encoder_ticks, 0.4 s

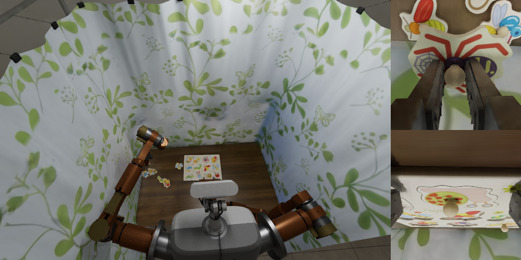R joints -65 106 -153 98 -49 -95 72, 404 -48 24, 71 -2 -71, 4 100 0, 66. L joints 147 -97 -61 -72 148 39 95, 547 436 98, -2 31 -95, -100 -8 0, 11. Camera -125 61 1298, 62 -2 -78, -6 -100 -2
1303,3254,308,3164,1485,968,2866,66,3718,946,1352,1234,3738,2493,3133,11

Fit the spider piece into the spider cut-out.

1303,3254,308,3164,1485,968,2866,65,3691,939,1365,1219,3730,2509,3147,0
